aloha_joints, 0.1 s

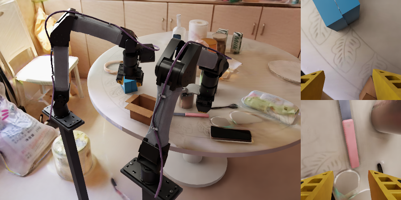R joints 3 110 82 -53 -9 -113, 391 -212 72, 15 17 -97, 87 44 21, 44. L joints -39 100 77 -67 -20 -74, 279 107 110, 21 26 -94, 58 -81 -9, 61. Camera -427 -637 730, 61 54 -57, 66 -75 0
[-0.678, 1.743, 1.337, -1.167, -0.343, -1.283, 0.66, 0.052, 1.922, 1.432, -0.922, -0.165, -1.976, 0.47]

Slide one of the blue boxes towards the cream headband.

[-0.627, 1.721, 1.236, -1.021, -0.388, -1.362, 0.66, 0.052, 1.922, 1.432, -0.922, -0.165, -1.976, 0.46]
